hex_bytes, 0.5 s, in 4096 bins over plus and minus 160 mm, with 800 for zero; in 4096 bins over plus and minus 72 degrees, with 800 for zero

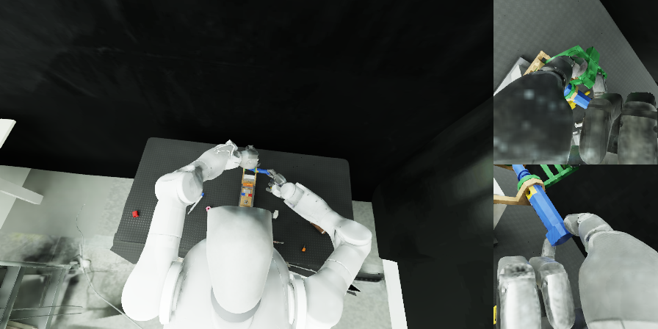R 136 1129 491, -69 4 72, 2 -100 8, 22, tips -41 -82 195, -39 -111 195, -21 -77 97, -3 -80 91, 17 -87 79. L 48 1083 544, 14 77 63, 99 -10 -11, 13, tips -40 90 191, -40 110 192, -20 80 100, 0 82 92, 19 85 84. Camera 1242, 2 90 43, 100 -2 0

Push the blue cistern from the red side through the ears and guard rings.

875805889800800800FFF8008008008008008008008008008008008008008008008028047FF800800800FFF800800800800800800800800800800800800800800800
